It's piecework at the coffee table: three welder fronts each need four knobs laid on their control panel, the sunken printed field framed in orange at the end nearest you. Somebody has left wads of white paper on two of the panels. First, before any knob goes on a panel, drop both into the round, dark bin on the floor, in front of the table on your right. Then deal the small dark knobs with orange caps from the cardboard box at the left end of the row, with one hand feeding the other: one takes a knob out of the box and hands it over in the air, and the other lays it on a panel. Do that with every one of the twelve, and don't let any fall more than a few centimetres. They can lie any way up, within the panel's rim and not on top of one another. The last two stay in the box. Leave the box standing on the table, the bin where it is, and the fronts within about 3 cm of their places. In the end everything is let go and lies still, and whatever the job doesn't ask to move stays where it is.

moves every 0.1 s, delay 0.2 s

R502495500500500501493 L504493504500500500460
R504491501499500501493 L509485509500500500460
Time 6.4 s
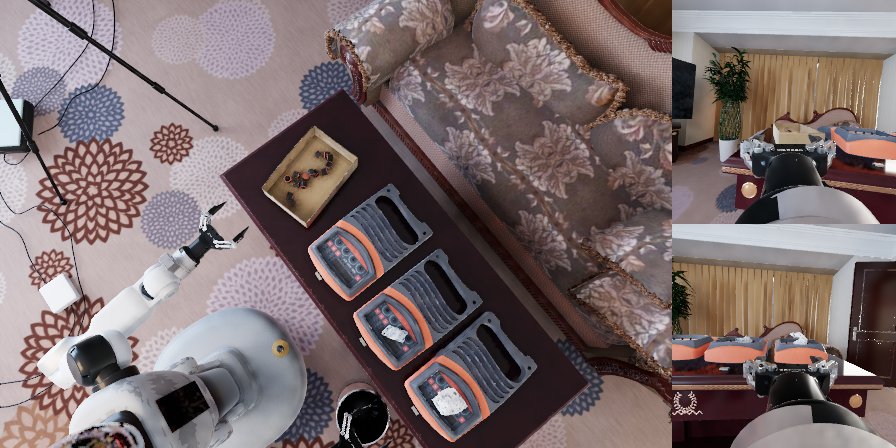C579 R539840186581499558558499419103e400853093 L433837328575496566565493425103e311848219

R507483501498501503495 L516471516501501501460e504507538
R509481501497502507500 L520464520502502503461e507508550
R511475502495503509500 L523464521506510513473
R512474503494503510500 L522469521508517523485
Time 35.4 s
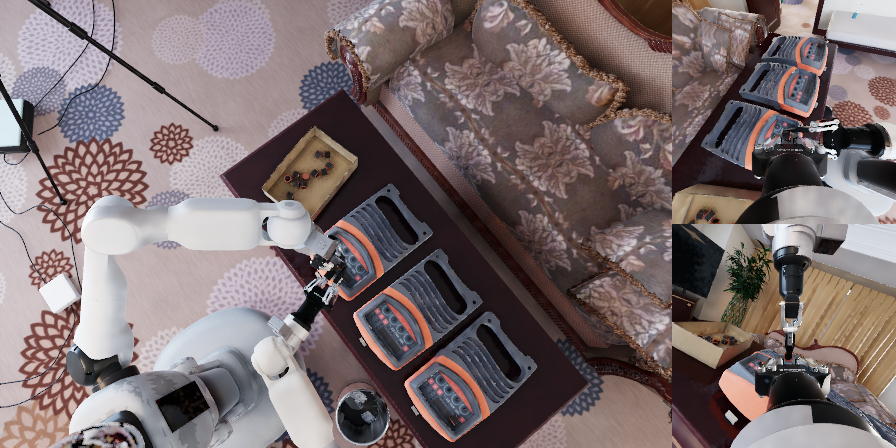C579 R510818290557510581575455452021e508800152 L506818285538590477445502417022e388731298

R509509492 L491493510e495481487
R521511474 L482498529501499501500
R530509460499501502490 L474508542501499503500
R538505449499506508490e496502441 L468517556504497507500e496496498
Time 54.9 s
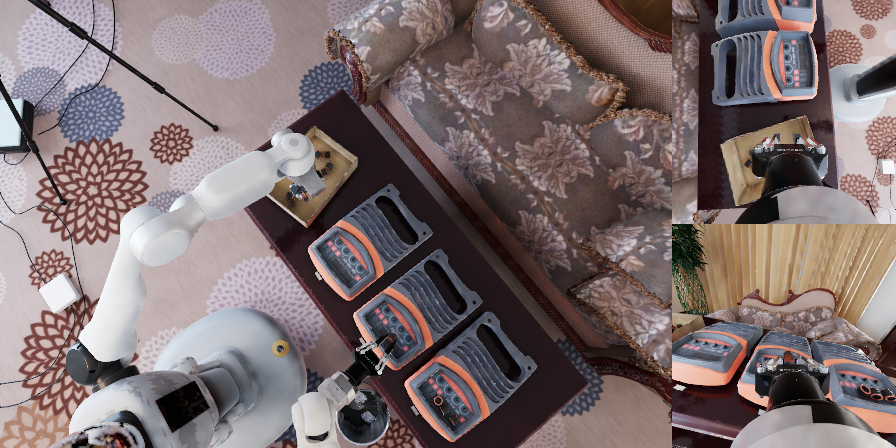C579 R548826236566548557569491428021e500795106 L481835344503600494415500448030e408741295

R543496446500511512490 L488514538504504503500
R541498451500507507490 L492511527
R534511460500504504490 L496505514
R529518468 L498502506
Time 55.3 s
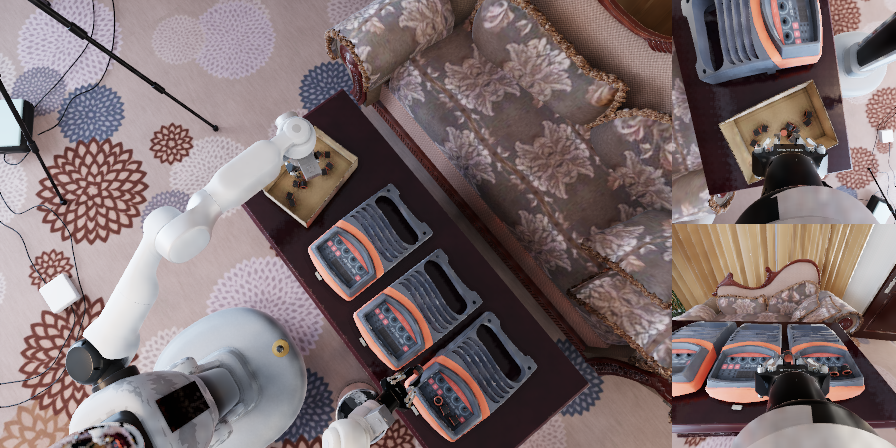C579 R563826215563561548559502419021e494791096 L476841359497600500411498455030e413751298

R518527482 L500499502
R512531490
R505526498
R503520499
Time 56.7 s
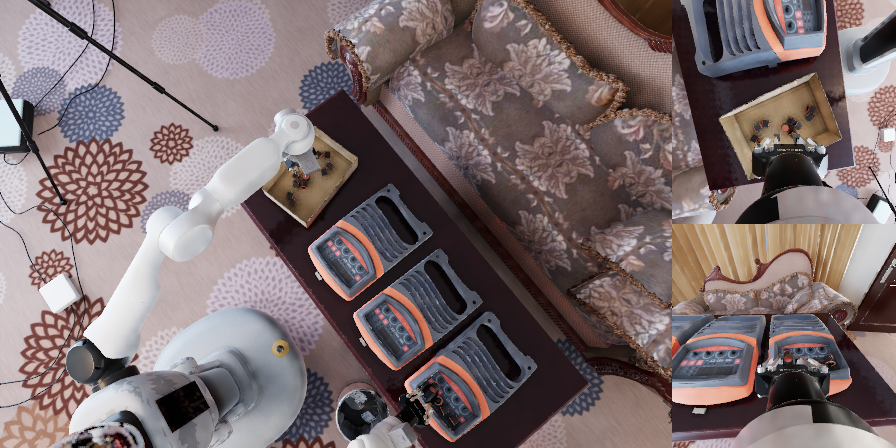C579 R573838207564561547557503418029e490792090 L476844360498600500411498454030e414755298

R496491497 L501525499
R491481494 L499521499
R483470501500500499510e497489495 L499515500
R476467509501499499510e501489500 L499511500
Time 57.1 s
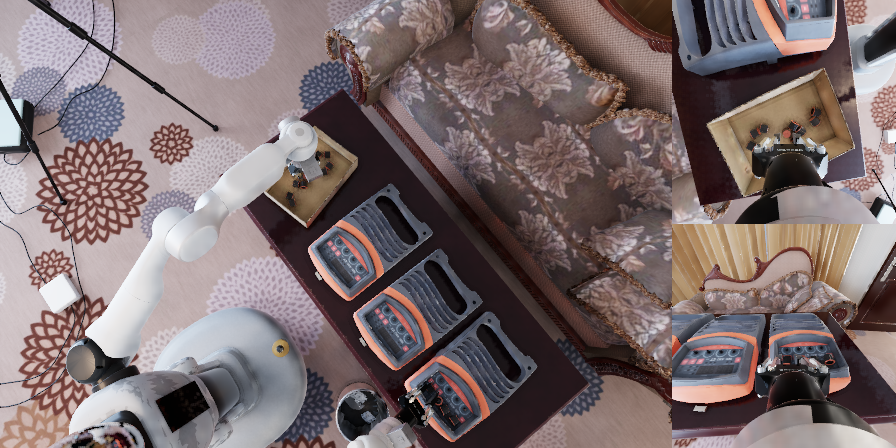C579 R571837206563562546557503418030e490792090 L477853360497600500411498455030e415758299

R465473527501497497507 L499506501501500500479
R460479539500496496500 L499502501501500500479
R454486553501492492500 L500500500500500500484
R456488556502489487500 L500500501500499500490
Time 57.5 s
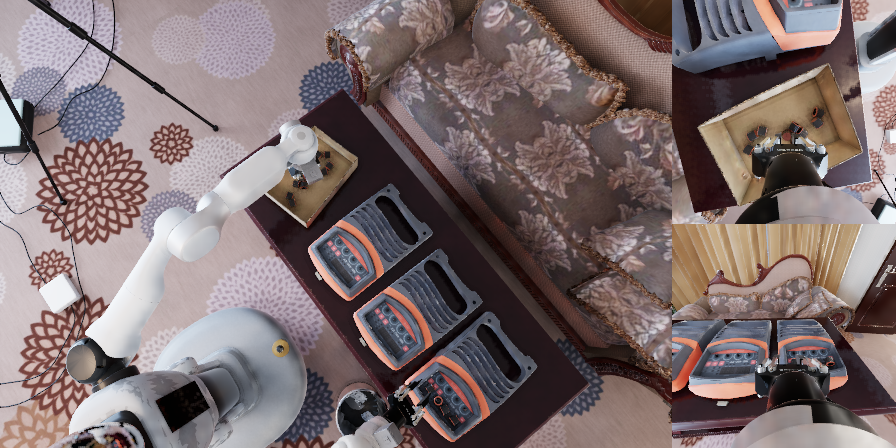C579 R559827214564560547558502419038e492790093 L477856359497600501411498455020e415759299

R452497556502487486500 L500489501500499500490
R452500556501486486500 L500478500500500500490
R452500556501486486500 L504467496500499499490
R453499556502487486500 L506463491
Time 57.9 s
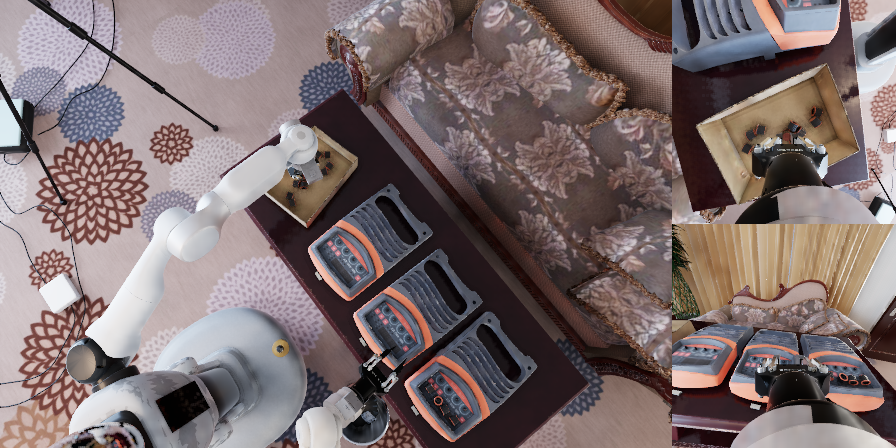C579 R543821237567544560570491429038e500793106 L476853360496600501411497454020e415757299

R453500555501487486500 L509465477497495495490
R453501554501487486500e512521547 L512468466494491493490
R454500554501487486500e509521548 L513472455491487491490
R456502554501488486500 L516476448490485489490
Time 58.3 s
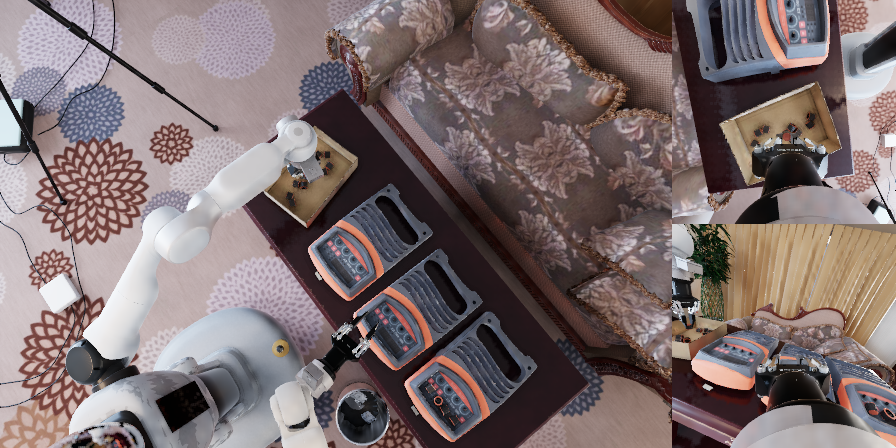C579 R525818260563527573578476442038e506798123 L479838353501600498415500448020e410746297

R458500554501488486500 L516478440489483488490
R458501554501488486500 L517479434488482488490
R462500549501491489500 L517480431487482488490
R466499544500494493500 L517480431487482488490
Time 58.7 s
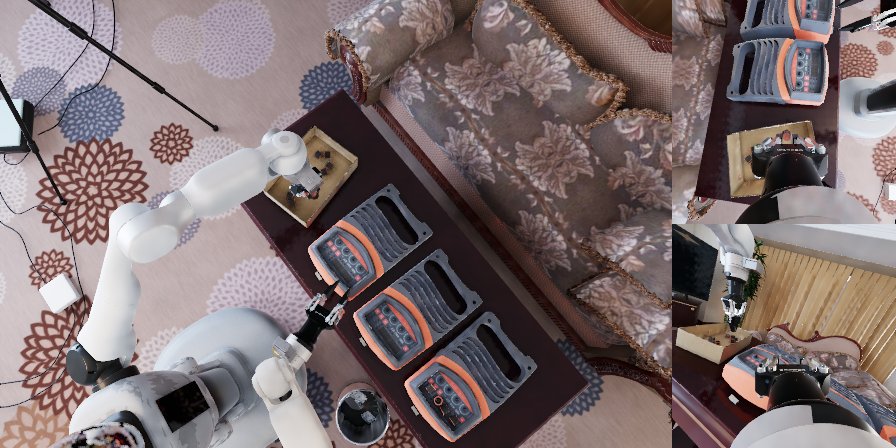C579 R507816283553513584580460455039e508803143 L487828331520597488431505428020e398733295

R477498532500498496500 L514482437489485490490
R485497522 L512483442491488492490
R494499510 L508488457495493496490
R498500503 L504492469497498499490
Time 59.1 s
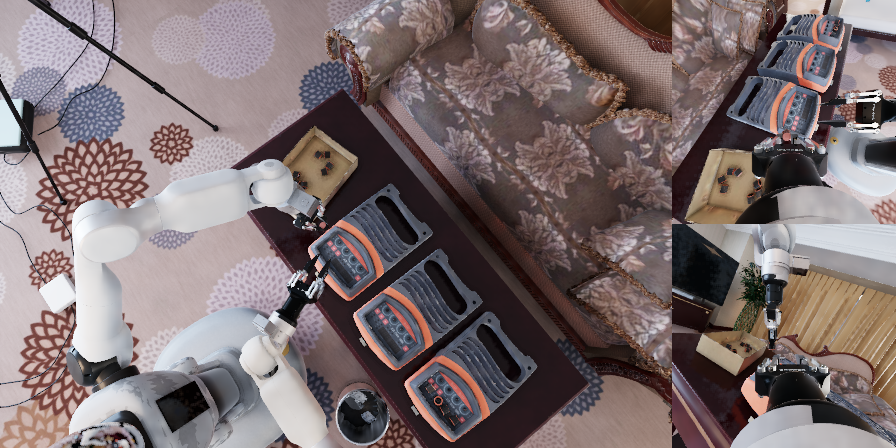C579 R496816296550509586579455459038e507805158 L495820308539590481451503413020e386725294

Re502492500 L503496485
Re502492500 L502498494e502494493
Le502494494
hold
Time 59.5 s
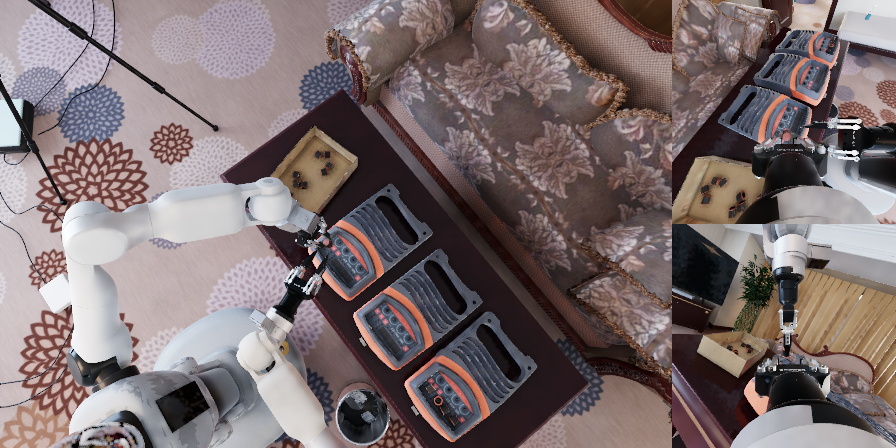C579 R495816297550509586579455459038e506804160 L497818300540589480452501412020e383723293

hold
L500498498
L500498498
hold
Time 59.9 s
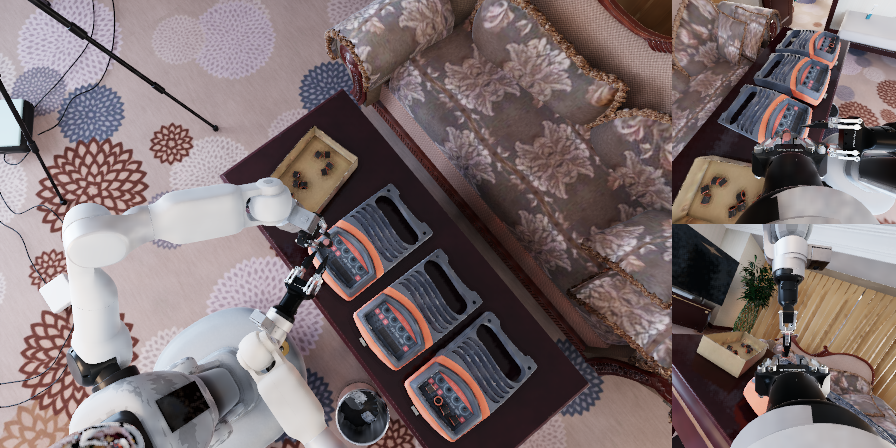C579 R495816297550509586579455459039e507803161 L497818300540589480453502412020e384722292

hold
hold
hold
hold
hold
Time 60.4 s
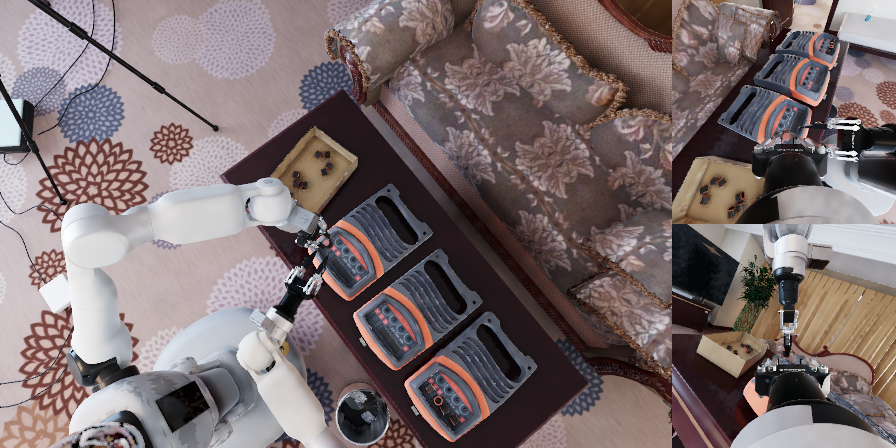C579 R495816297550509586579455459039e506803161 L496818300540589480453501412020e384722292

R506502510
R511504519
R514504520
R513503517 Le504493492
R507501510500500499469 Le504493492
R503500504500500499469
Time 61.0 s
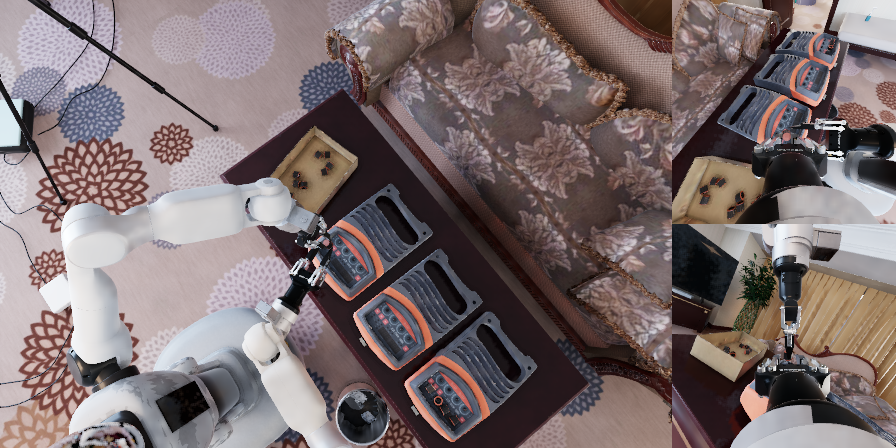C579 R500817304550509586580455459039e506803164 L497818300541589480453501412020e384721291

R500500501500499500477
R500500500500500500488
R500500500500500500488
R500499499500500500488
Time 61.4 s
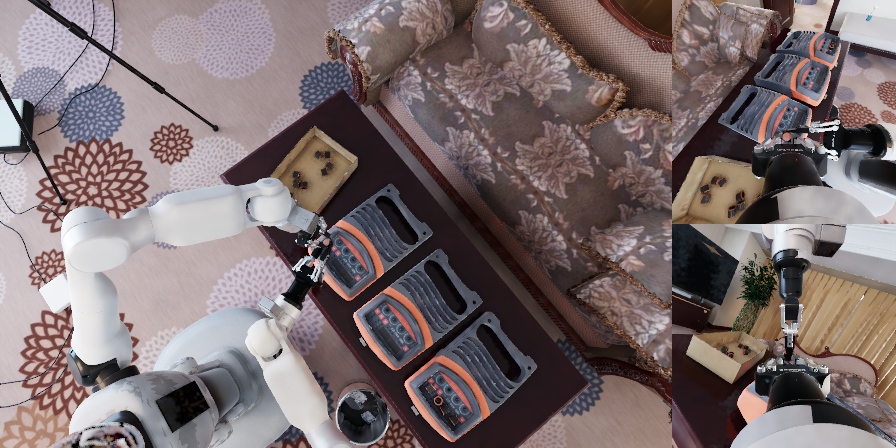C579 R500818305549509586580455459021e506803165 L497818300540589480453502412020e385720290

R500500500 L500500499500500500514
L499500499500500500513
R505505496 L496497504500500500510
R509510491 L493493509
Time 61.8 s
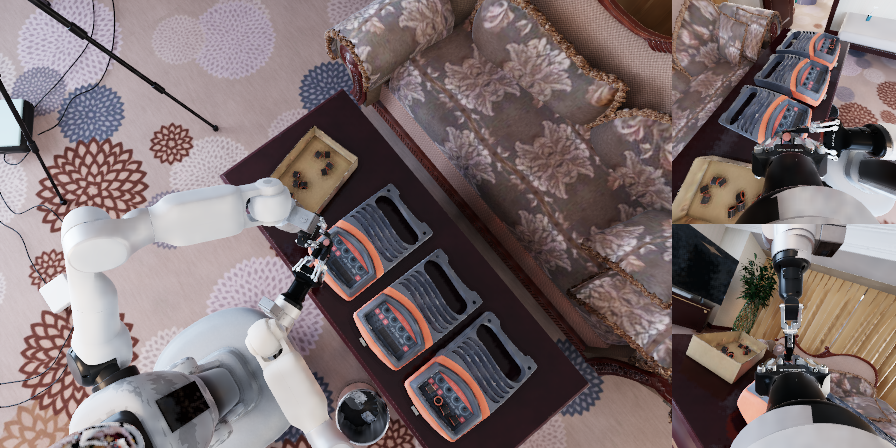C579 R500818305550509586579455459021e506803164 L496818300540589480453501412029e384720290

R520511474499502502490 L486500526501498500500e494498500
R527508461499504505490 L481510540502495501500e494502504
R533503451498509513490 L476520552501489504500
R533500447498513519490 L475524556501485505500
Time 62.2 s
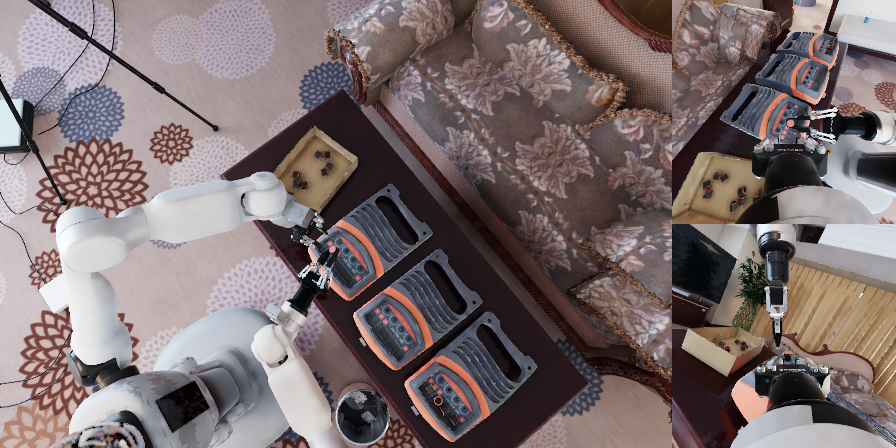C579 R508821296552511585579457457021e507803155 L491818307540589480455501411031e382720291

R533494446499514520490 L473527559501483505500
R534495446498514520490 L474526558501483505500
R535494446498515520490 L475526557501483505500
R536493446498516520490e497494466 L475526557501483505500
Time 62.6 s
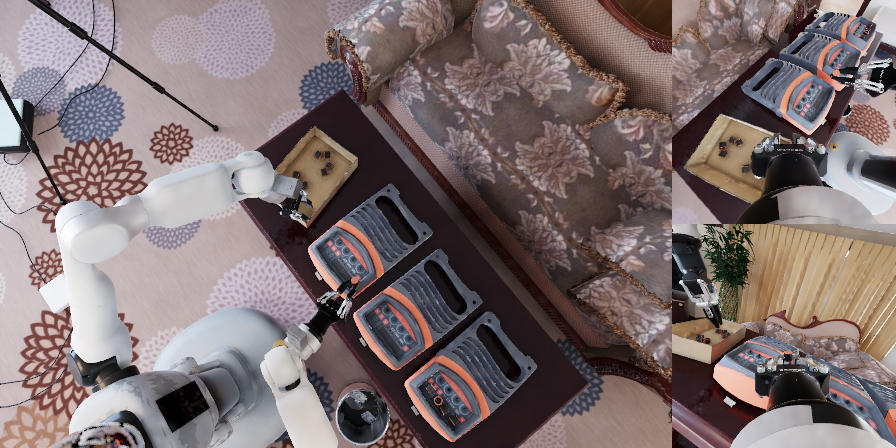C579 R523824274561533572579478443021e508802139 L481828328537592489475498403031e381724295

R536492446498516519490 L478525551501487504500e512513507
R537493447499515519490 L482524545501490503500e515513506
R537497451499512515490 L490520531501494502500
R537500454499510510490e491484463 L496516520
